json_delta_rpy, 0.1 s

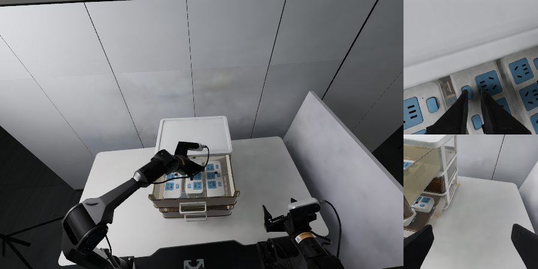R 108 -304 267, 89 5 -46, 11 -99 9, 100. L 312 -1 242, 41 -31 -86, -35 -92 16, 16. Camera -118 -29 920, 67 -4 -74, -9 -100 -3

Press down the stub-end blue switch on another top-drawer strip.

{"left": {"grip": 0.14}}
